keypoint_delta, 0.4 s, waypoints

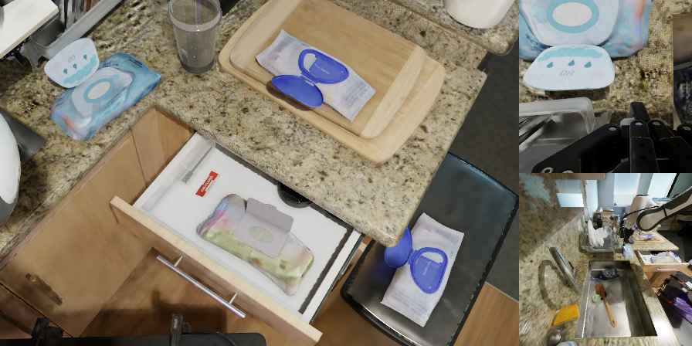R -371 704 597, 3 98 19, -66 16 -73, 0. Camera 846, 7 88 48, 100 -8 0

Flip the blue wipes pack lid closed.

R506561525511496513505500507
